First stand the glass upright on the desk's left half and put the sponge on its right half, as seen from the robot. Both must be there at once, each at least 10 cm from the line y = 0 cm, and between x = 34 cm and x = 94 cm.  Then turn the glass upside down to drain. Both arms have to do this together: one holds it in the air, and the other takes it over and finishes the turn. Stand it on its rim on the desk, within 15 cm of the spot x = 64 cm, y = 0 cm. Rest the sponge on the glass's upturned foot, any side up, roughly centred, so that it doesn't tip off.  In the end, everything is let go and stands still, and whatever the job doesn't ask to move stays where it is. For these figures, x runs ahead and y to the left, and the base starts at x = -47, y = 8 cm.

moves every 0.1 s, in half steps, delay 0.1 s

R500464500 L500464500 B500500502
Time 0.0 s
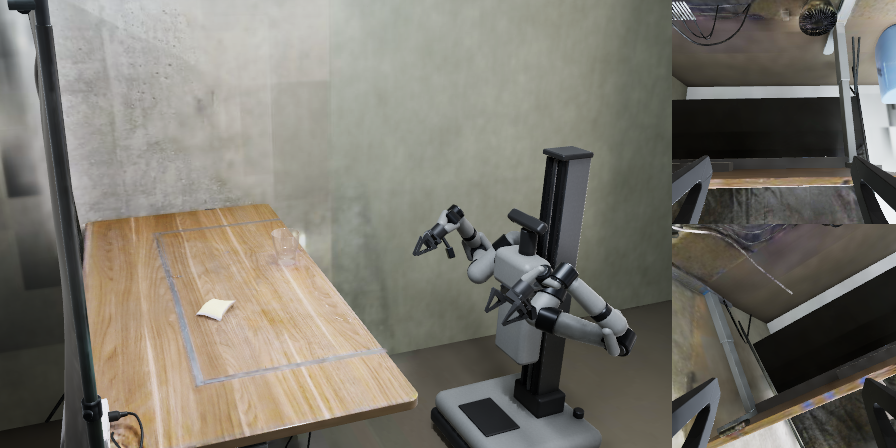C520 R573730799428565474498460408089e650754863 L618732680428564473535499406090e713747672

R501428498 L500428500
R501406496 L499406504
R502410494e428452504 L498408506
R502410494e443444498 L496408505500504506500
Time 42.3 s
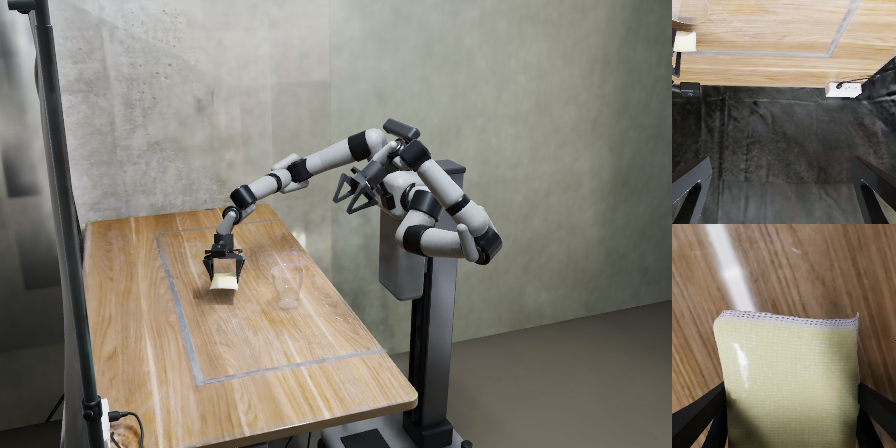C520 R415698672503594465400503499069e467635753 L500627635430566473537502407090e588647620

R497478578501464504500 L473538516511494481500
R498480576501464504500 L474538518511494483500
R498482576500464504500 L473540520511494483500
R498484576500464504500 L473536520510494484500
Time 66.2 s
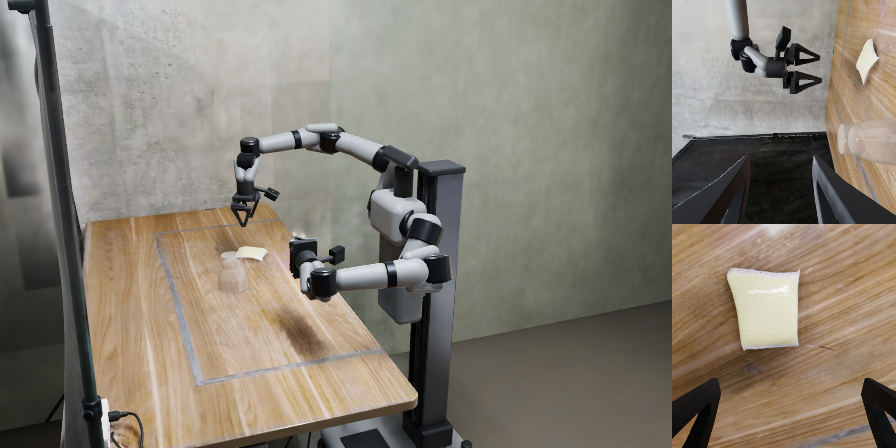C520 R424678746500600501486501401088e495615785 L468658650466493594500600507040e557660612

R507534522
R504532506
R501534496
R503538499
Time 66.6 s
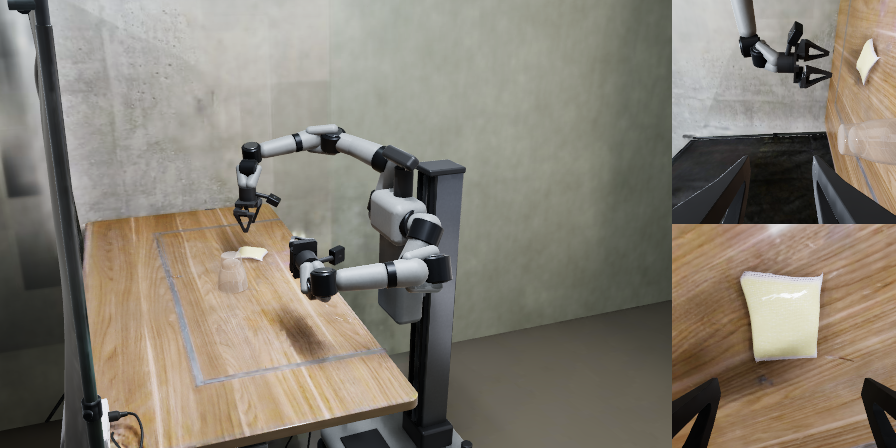C520 R424683750500600501487501401088e495617787 L468658650466493594500600507040e557660612

R501534503
R502526501
R503522499
R502522501
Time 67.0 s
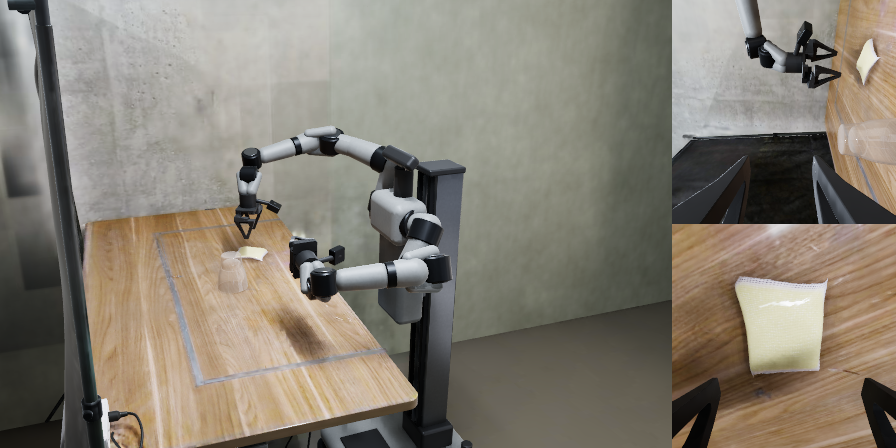C520 R425690750500600501488501401088e494618787 L468658650466493594500600507040e557660612

R500520500498504499500
R500520500
R502518501
R502514501
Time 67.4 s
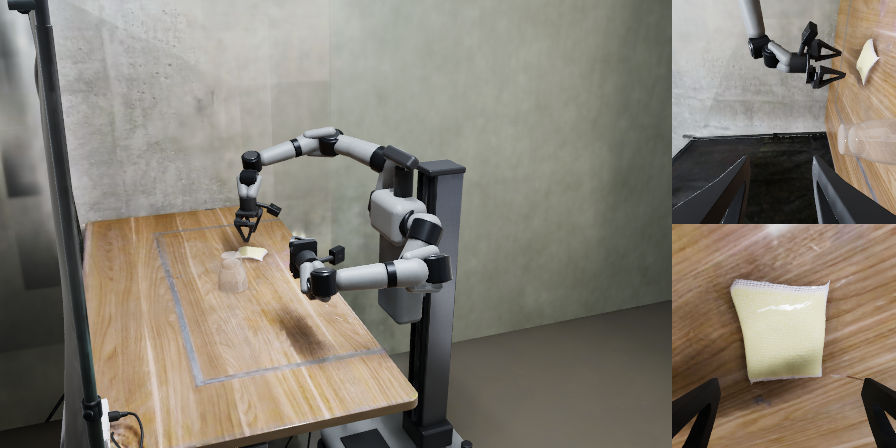C520 R425692750500600501486501401088e494619788 L468658650466493594500600507040e557660612

R502508501
R501506498
R500506500
R500506500
R501506498
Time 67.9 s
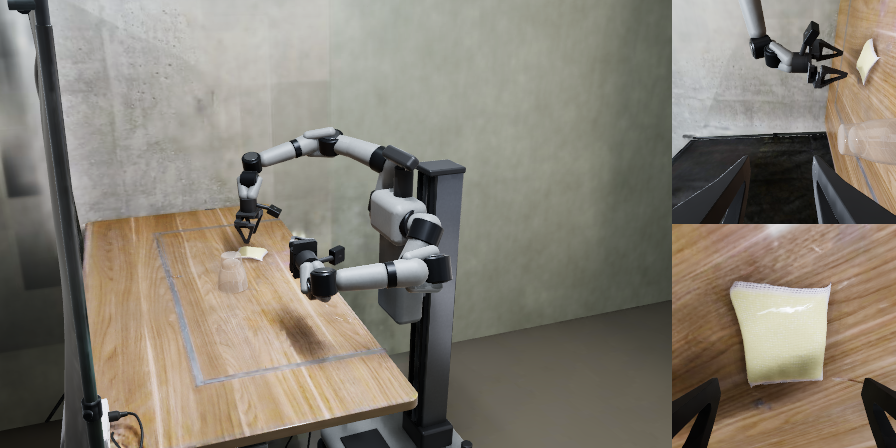C520 R425693750501600501486501401088e494619788 L468658650466493594500600507040e557660612

R500504500
hold
hold
R501526503500496500500
R502546507500494500500
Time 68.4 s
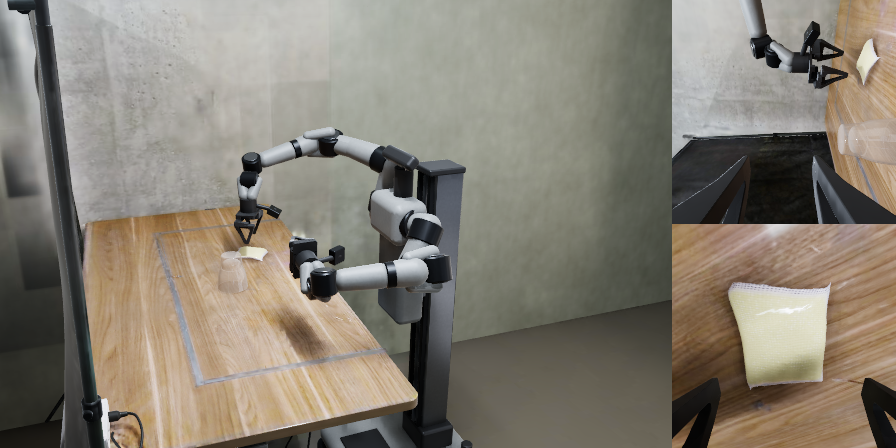C520 R425694750501600501486501401088e494619788 L468658650466493594500600507040e557660612

R505552508501494498500
R504538508501494498500
R501528503
R500524500
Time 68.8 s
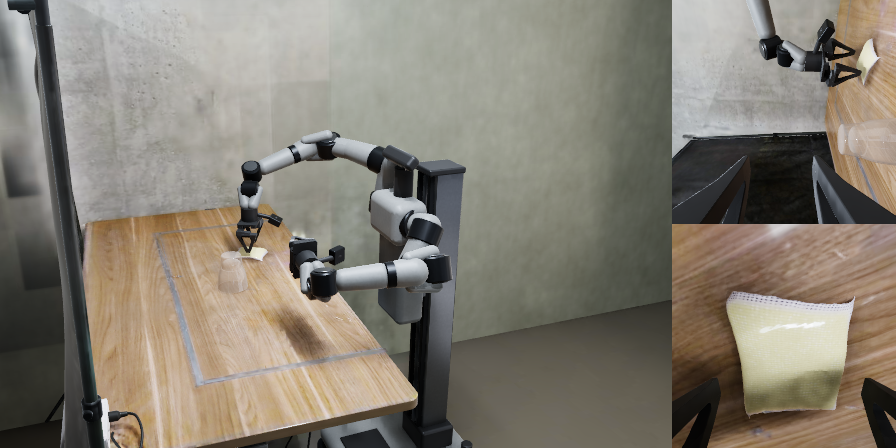C520 R425703752501600501490501400088e492622788 L468658650466493594500600507040e557660612

R501520496
R501518498
R501516498
R500518500
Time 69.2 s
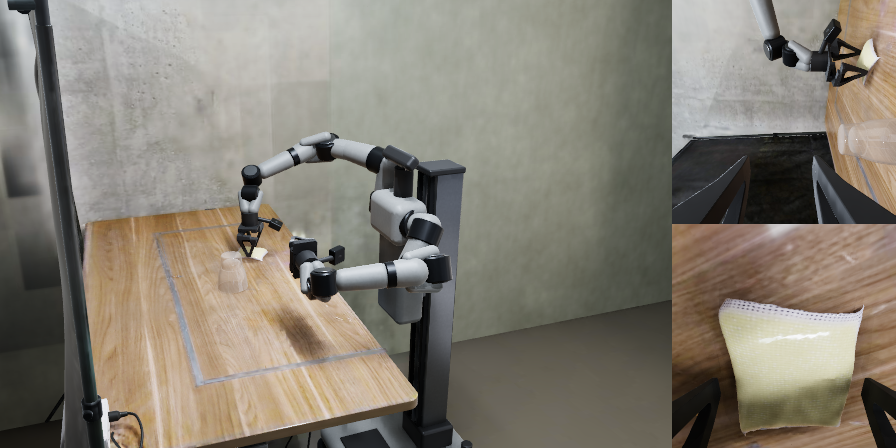C520 R425706751501600501491501400088e491623788 L468658650466493594500600507040e557660612

R500518500
R501516498
R501508496
R501502498
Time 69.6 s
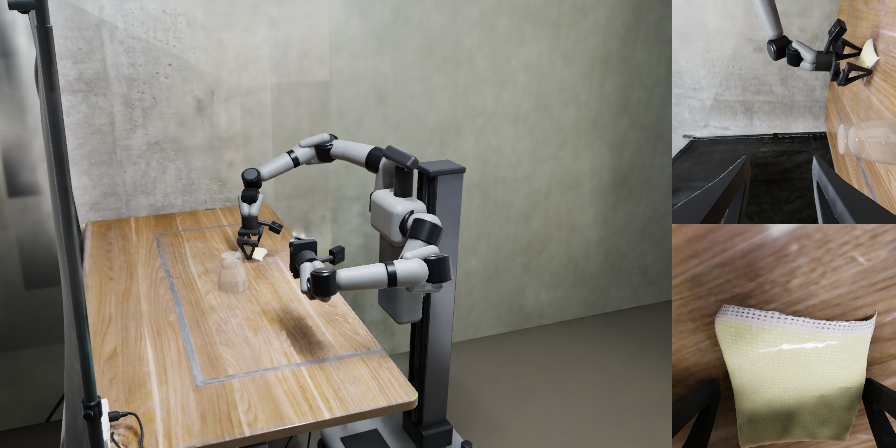C520 R425709752501600501490501400088e490624789 L468658650466493594500600507040e557660612

R499500497
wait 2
R499500497500500500495
R501500498500500500495
R501500498500500500490
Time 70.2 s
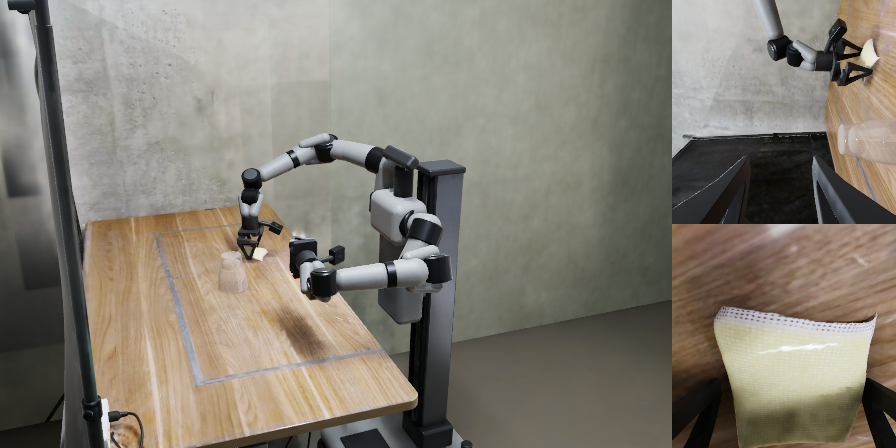C520 R425709752501600501491501400087e490624789 L468658650466493594500600507040e557660612

R498502499500500500490
R500502500500500500490
R501502498500500500490
R500500500500500500490
